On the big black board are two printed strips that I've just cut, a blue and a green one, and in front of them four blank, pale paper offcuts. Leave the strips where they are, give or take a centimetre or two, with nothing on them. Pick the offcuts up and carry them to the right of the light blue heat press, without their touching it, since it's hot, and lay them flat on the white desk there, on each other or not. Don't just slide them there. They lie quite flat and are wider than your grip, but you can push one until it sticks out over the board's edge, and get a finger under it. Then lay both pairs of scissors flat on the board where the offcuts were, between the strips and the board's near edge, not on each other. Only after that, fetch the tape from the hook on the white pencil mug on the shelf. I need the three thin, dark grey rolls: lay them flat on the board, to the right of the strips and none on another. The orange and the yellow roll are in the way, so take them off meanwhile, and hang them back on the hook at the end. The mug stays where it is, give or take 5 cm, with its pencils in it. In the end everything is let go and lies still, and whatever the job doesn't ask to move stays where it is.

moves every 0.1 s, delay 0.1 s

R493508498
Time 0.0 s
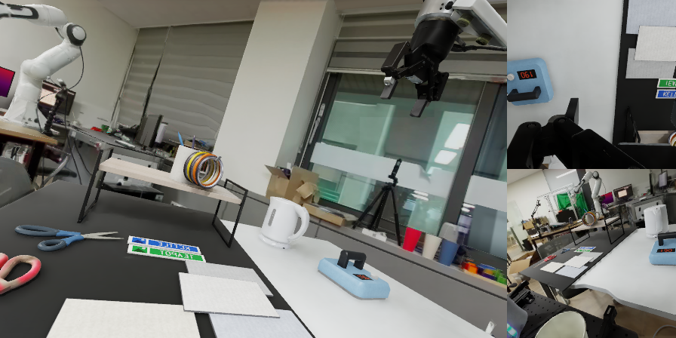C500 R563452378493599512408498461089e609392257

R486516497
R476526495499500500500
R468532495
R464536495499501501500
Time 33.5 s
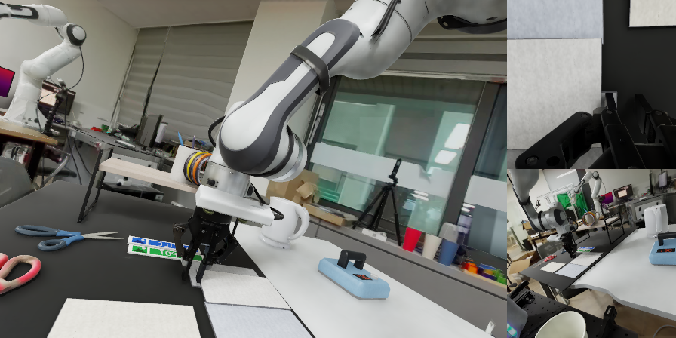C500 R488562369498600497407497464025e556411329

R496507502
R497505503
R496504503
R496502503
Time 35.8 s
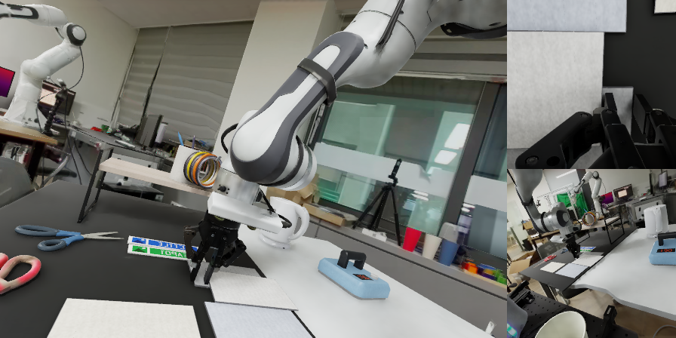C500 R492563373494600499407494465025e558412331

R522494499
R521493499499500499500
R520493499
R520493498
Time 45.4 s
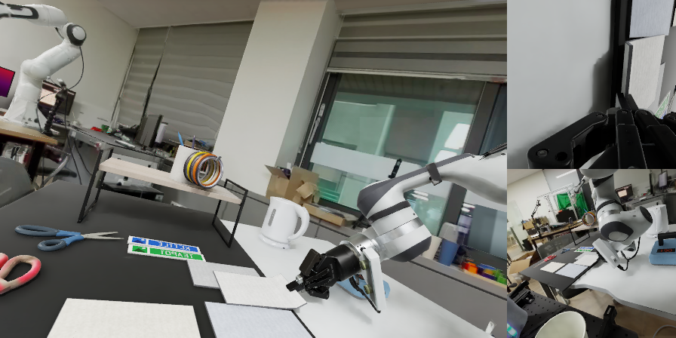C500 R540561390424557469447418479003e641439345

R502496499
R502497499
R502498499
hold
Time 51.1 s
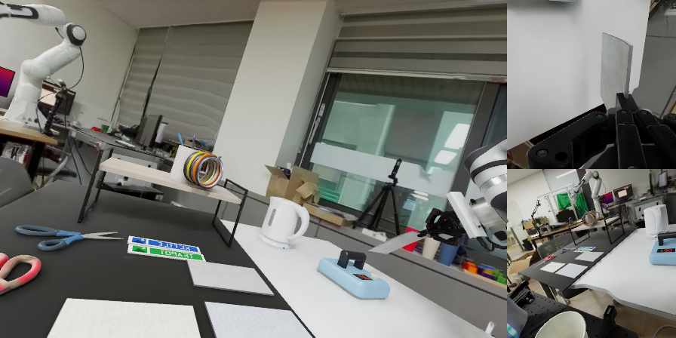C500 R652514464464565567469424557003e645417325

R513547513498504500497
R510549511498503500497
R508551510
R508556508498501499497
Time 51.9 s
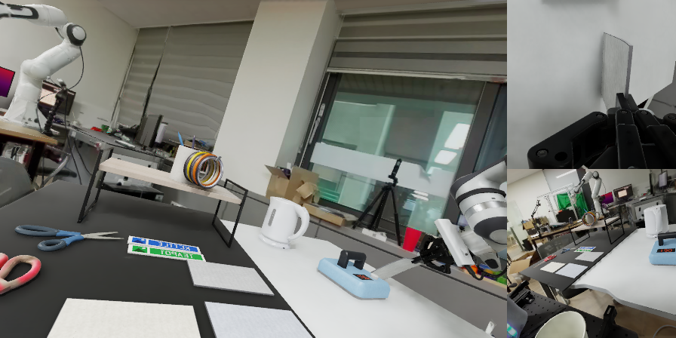C500 R655538464469569565472428563003e648429333

R507550504
R508547503
R509542502501500499497
R508537503
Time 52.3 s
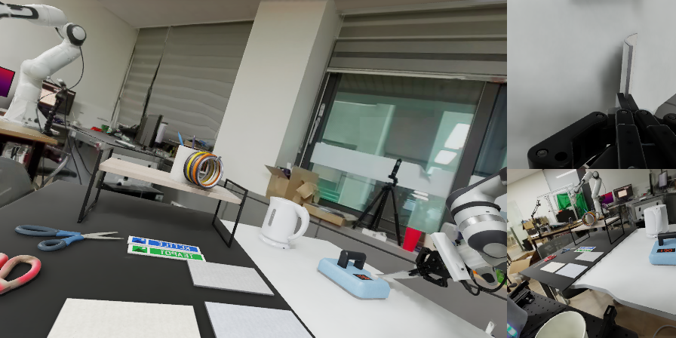C500 R655548464469570564472429564003e650435335

R507532503
R506528503
R506526502
R506525502
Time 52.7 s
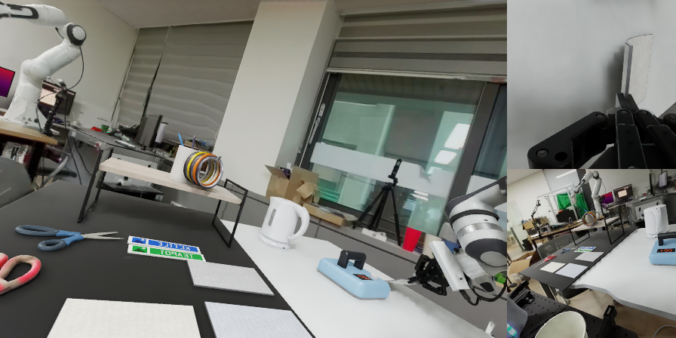C500 R656554463470570565472429564003e652439336

R505524502
R505524502
R505524501
R505522502
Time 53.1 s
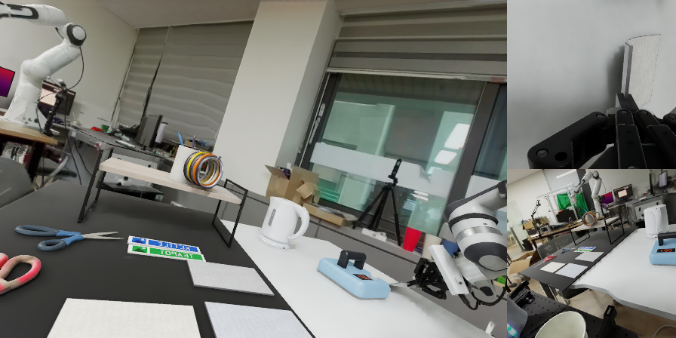C500 R656557463470570564472429564003e652441336

R505519502501500500522
R505517502501500500522
R504515502501499500520
R504515502501499500511
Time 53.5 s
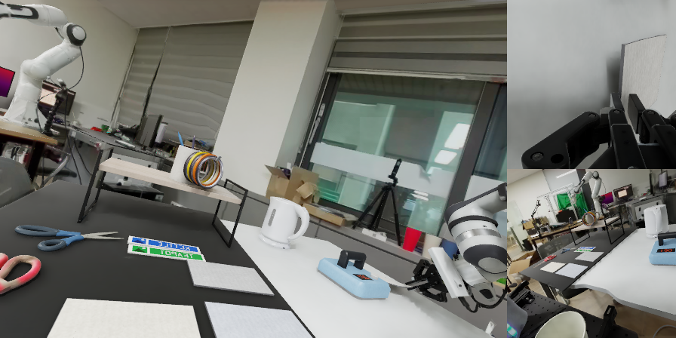C500 R657558463470570565472429564018e653442337

R504515502
R503514502
R502511502
R501506502
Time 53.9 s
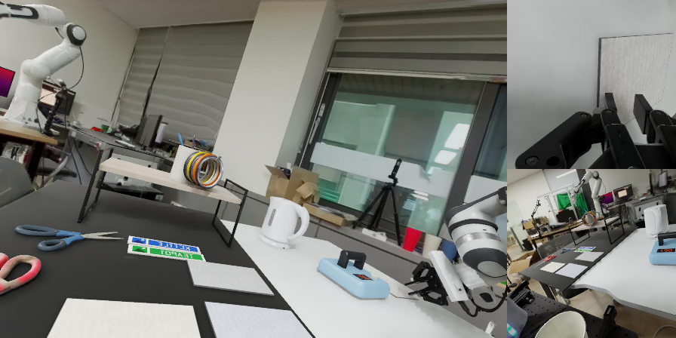C500 R657561463470570565472429564025e653444337

hold
R499497501
R498496501
R497497500
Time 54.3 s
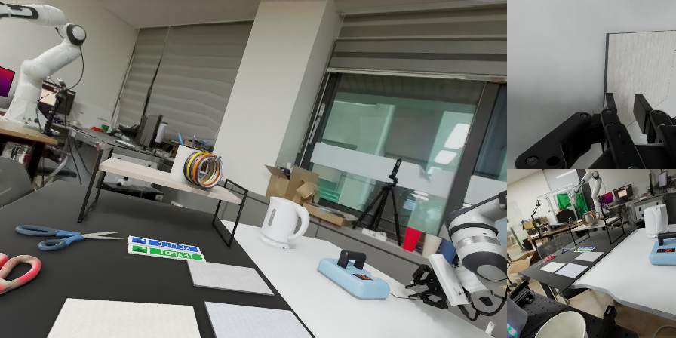C500 R658562463470570565472428564025e654447337

R497497499
R498498498
R499498498
R500498497
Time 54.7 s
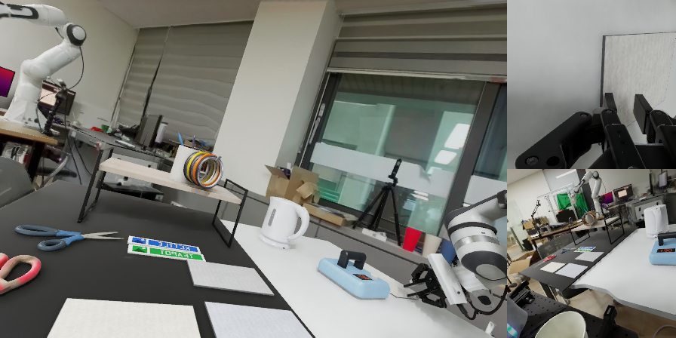C500 R658562464470569565471428563025e654446337

R500498497
R500498497
R500499497
R500500497
R499500497
R499501497
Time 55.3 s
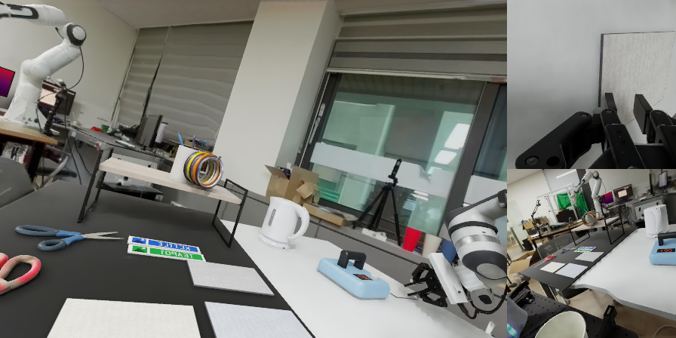C500 R658562464470569565471428563025e653446337

R498500498
R499500498
hold
hold
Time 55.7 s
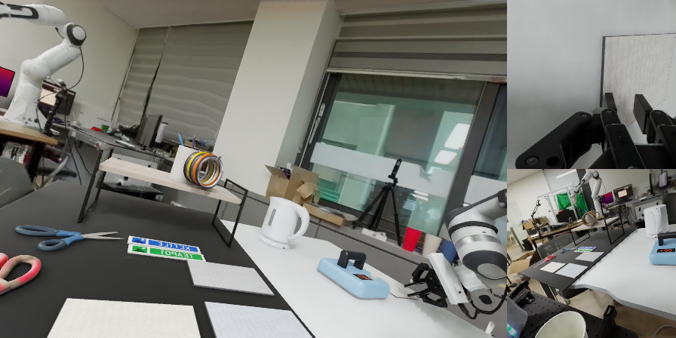C500 R657562463470570565471428563025e653446337

hold
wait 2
R503493492
R505486483499500499500
R496468471496494497500
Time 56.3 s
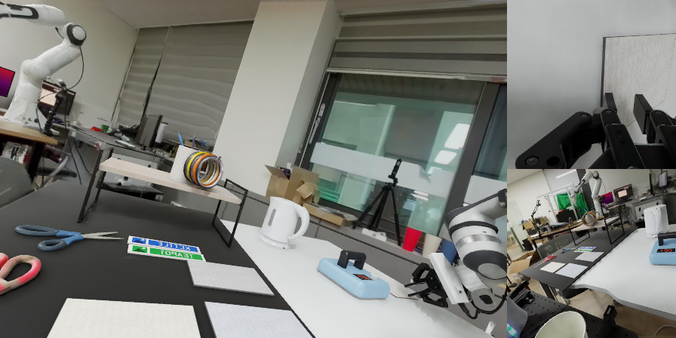C500 R658561462470570565471429564025e653444337

R484451462492489496500
R467444455489484494500
R456443450488481492500
R450459453489482491500
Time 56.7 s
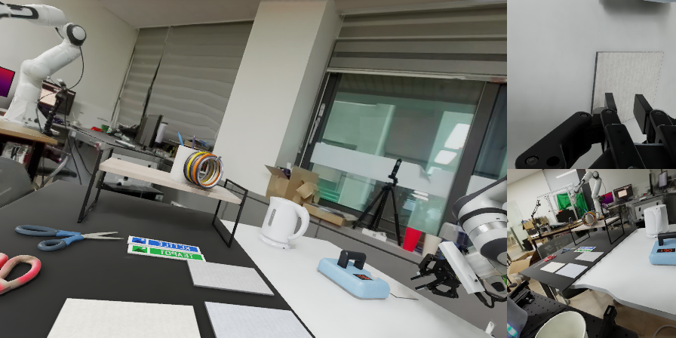C500 R654550454465574557462433564025e650431332

R450475458490484491500
R451489464492485491500
R463496474495488494500
R464499478496489494500
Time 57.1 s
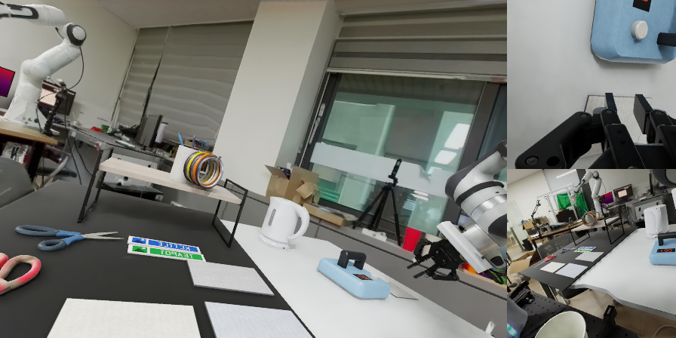C500 R640541442463582544446443562025e639415329

R463499479497488495500
R459498479497487494500
R465496485498488495500
R463495485498488495500
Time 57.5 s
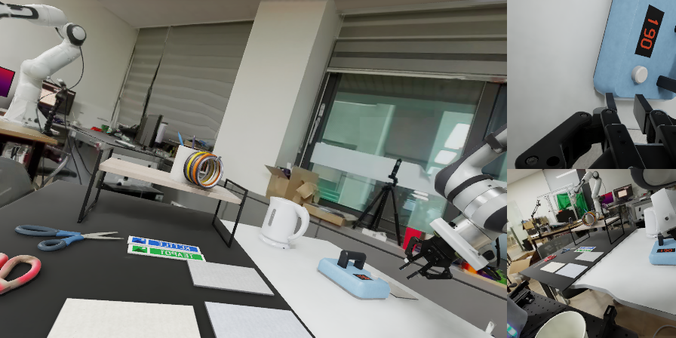C500 R630542435463586536437449559025e633410328

R461494484498487494500
R456495482497486494500
R463495486498488495500
R462494485498488495500
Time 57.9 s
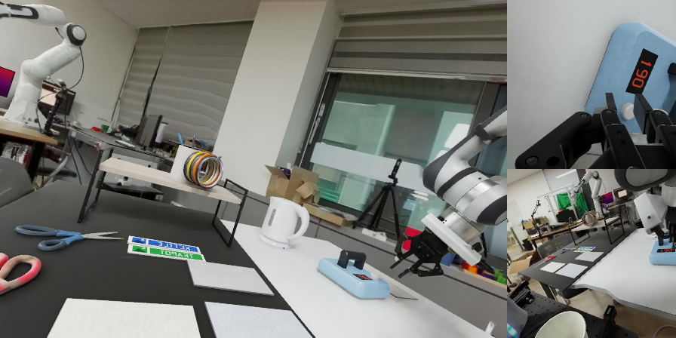C500 R619542429464589528429454553025e627406327

R461494484497487495500e472486498
R457495482497486494500e470486497
R464495487498488495500
R462495486499488495500
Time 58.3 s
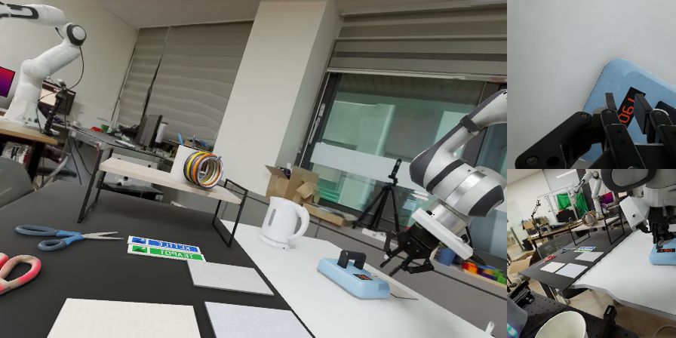C500 R608542423465591521421459546025e621402326

R462496483499488495500
R459497480498487494500
R465497485499489495500
R463497485499489495500
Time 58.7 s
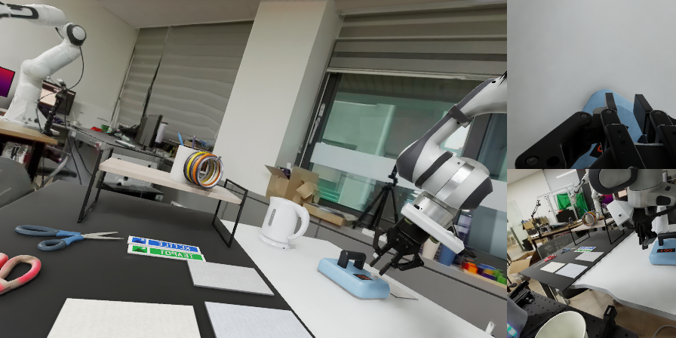C500 R598542416468594514415465538025e614399325

R462497484500489495500
R458499481500488495500
R464498486501489495500
R463499485502489495500
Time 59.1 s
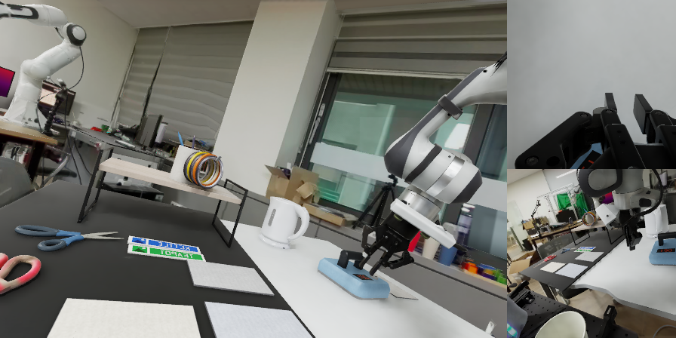C500 R588542409471595508410470531025e609397323

R462499484503489495500
R458501482503489495500
R464500486503491496500
R462500485503491496500
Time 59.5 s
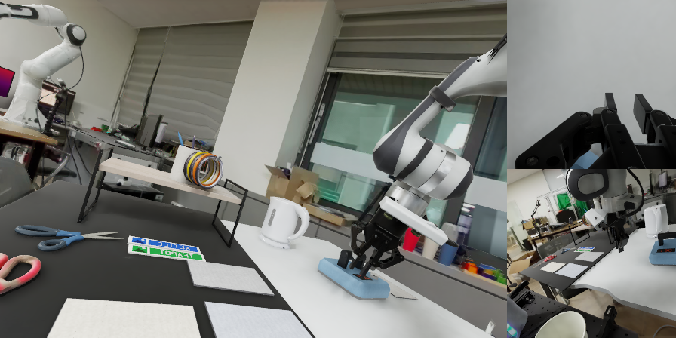C500 R579543402475597504406475523025e604395322

R461501484504490496500
R457502481504489495500
R463501486504491496500
R461501485504491496500
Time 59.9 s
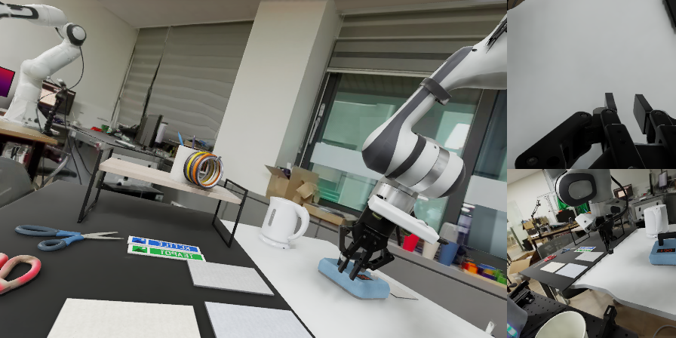C500 R570545394479598502403479516025e599394320

R460501484504490496500
R457502481504489496500
R462501486504491497500
R462501485504491497500
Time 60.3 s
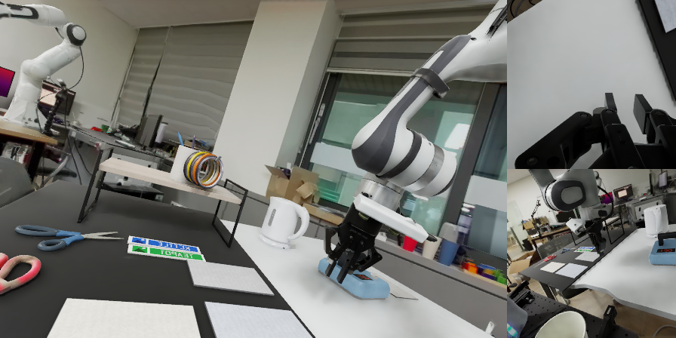C500 R560546387484599500402484508025e594393319

R461502484504490497500
R458503481504489497500
R463502485504491498500
R461502484504491498500
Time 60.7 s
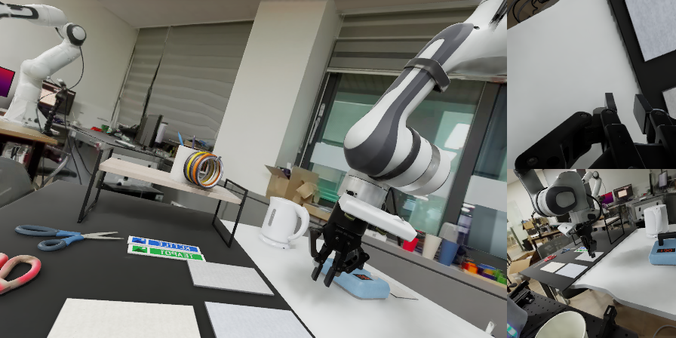C500 R551548379488599500401488501025e590393317

R460502484503490498500
R456503481503489497500
R461502485503490499500
R459503483503490499500
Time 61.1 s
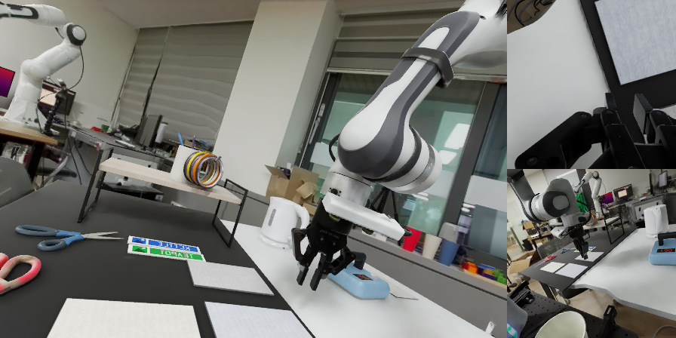C500 R542549372493600500400493493025e586393316

R458504481502490498500
R454506478502489498500
R459505482502491499500
R457507481501491499500
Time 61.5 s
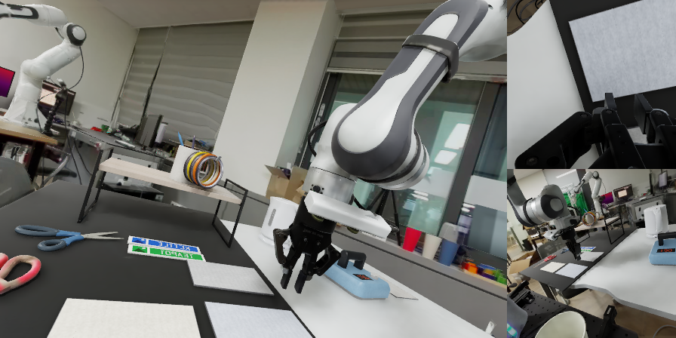C500 R533550365497600501401497485025e581393315

R456508480500490498500
R452510478500489497500
R456510482499490498500
R455511482499490498500
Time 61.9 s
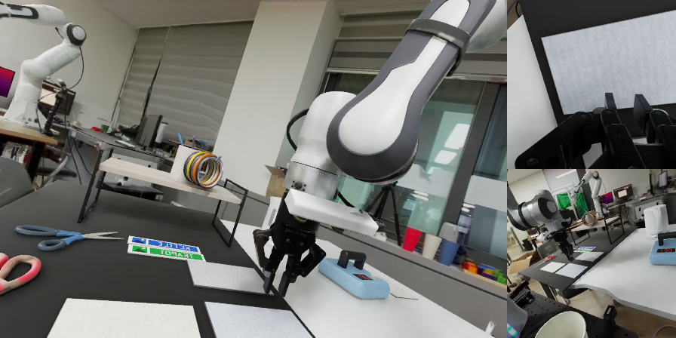C500 R525551357501600503402501478025e577393314

R457512483498490498500
R457512483498491497500
R459512484498491498500e474513510
R462512487498492498500e476513510
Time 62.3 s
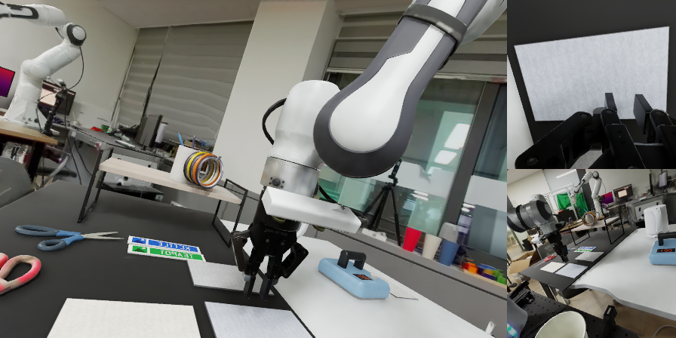C500 R517552351504600503404505472025e572395313

R470511492498494499500
R473510493498495500500
R475510494498495500500
R476510494498495500500
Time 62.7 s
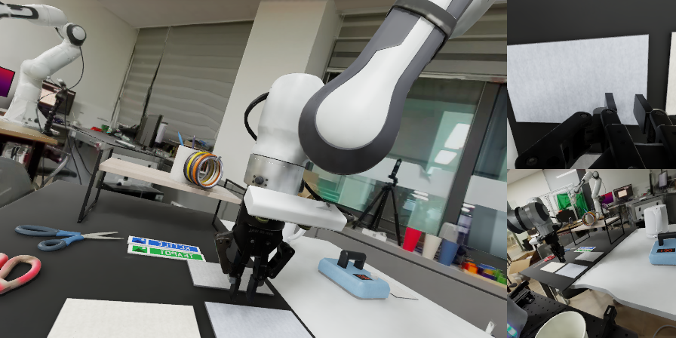C500 R512553348506600503405507468025e569396313

R476510493498495499500
R476510493498495499500
R475509493499495500500
R475509493499494500500
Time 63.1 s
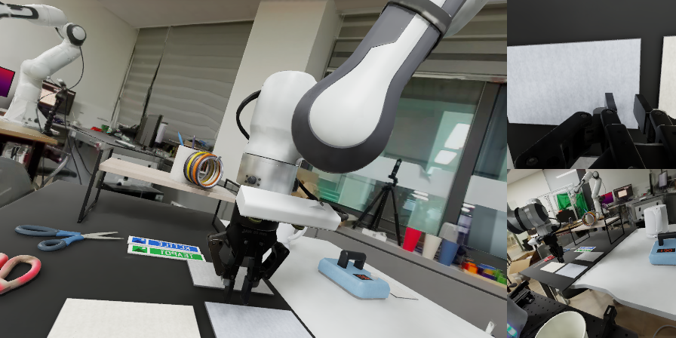C500 R510553346507600503406508467025e568396313

R478509494498495500500
R481509496498496500500
R482509498498496501500
R483508498498496501500
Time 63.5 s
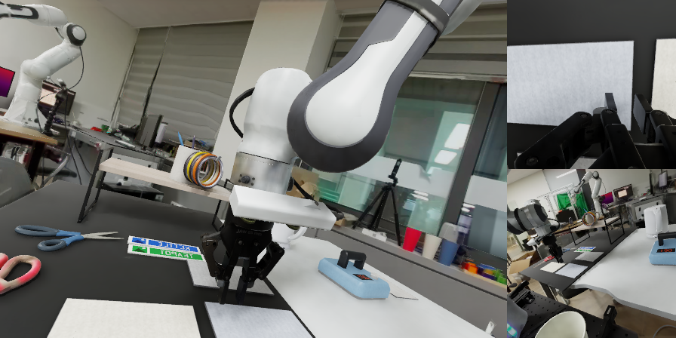C500 R508553345508600503406508466025e566397313

R483508498498496501500
R483508498498496501500
R485507498498496501500
R489506498499497500500
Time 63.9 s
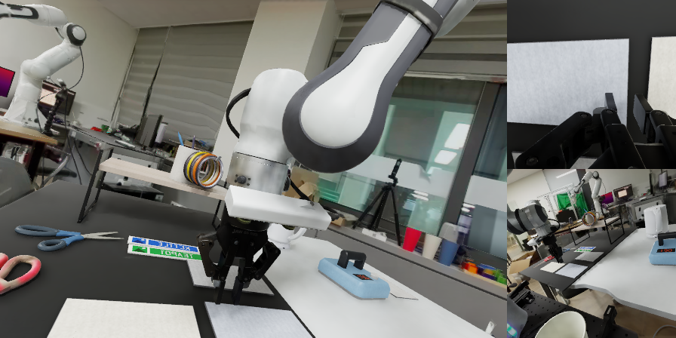C500 R506554345507600503407508465025e565398314

R494504498
R497501499
hold
R502497500
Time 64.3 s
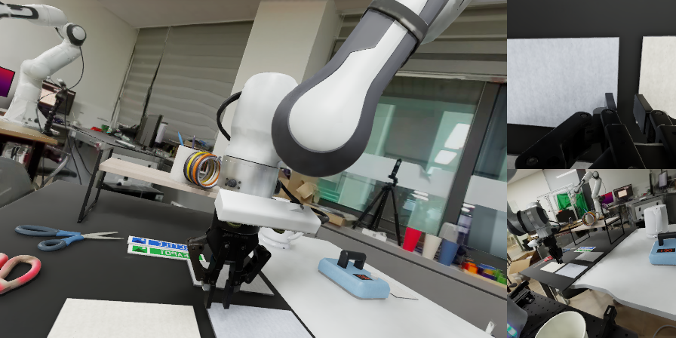C500 R503556344507600502408507463025e563399316

R502497500
R502497500
R502497500
R502497500
R502497500
R502497500
R502497500
R502497500
R502498499
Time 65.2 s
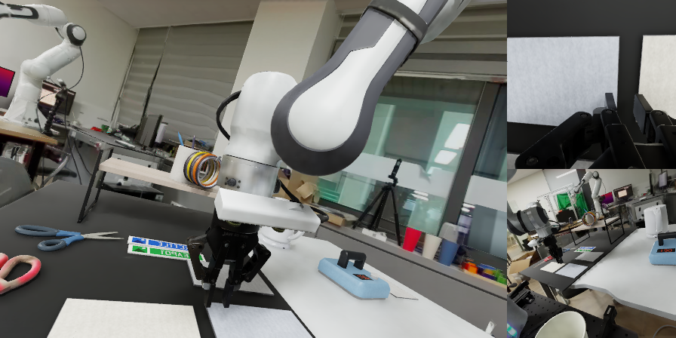C500 R503556345507600502408508462025e563399316

R502499499
R502500498
hold
hold
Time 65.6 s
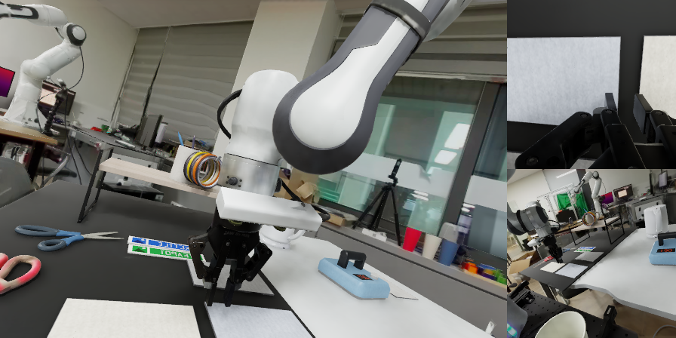C500 R504555345508600503408508462025e564399315

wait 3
R500507501
R500513501
R500518501
R499517501
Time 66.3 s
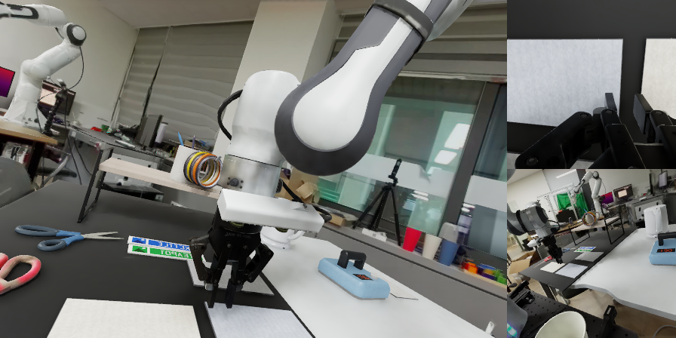C500 R505556344508600503408509462025e564399315

R497519501
R495519501
R495520501
R494518502
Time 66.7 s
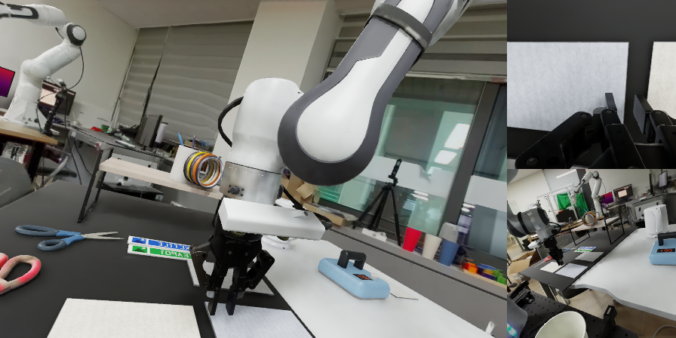C500 R506558344509600503408509462025e563400317

R493518502
R493517503
R492517503
R492517503
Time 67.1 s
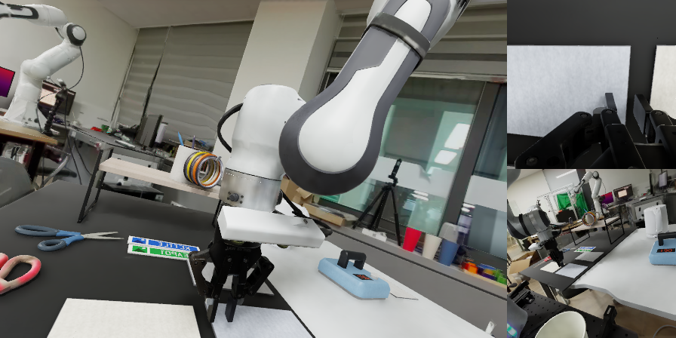C500 R506560344508600503408509462025e562401318

R492515504
R492513504
R492511504
R492511504
